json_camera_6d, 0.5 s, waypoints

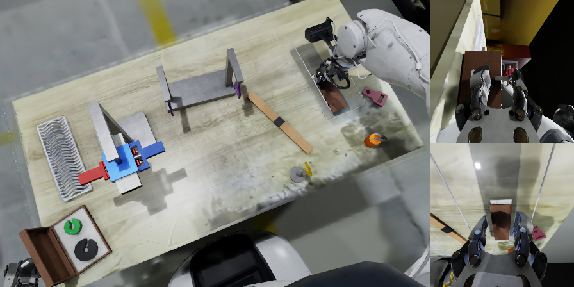R 329 -200 951, -3 15 99, 93 -36 8, 58. L -451 285 750, 2 -98 17, -12 -17 -98, 45. Camera 908, 0 -26 -96
{"right": {"position": [0.329, -0.200, 0.951], "rotation": [-0.368, -0.921, 0.129, 0.929, -0.361, 0.079], "gripper": 0.058}, "left": {"position": [-0.451, 0.285, 0.750], "rotation": [-0.992, 0.000, 0.126, -0.125, -0.175, -0.977], "gripper": 0.045}}

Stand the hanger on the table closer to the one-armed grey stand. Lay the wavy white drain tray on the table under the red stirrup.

{"right": {"position": [0.328, -0.207, 0.928], "rotation": [-0.369, -0.921, 0.126, 0.929, -0.361, 0.080], "gripper": 0.059}, "left": {"position": [-0.456, 0.321, 0.744], "rotation": [-0.992, -0.011, 0.125, -0.121, -0.180, -0.976], "gripper": 0.048}}
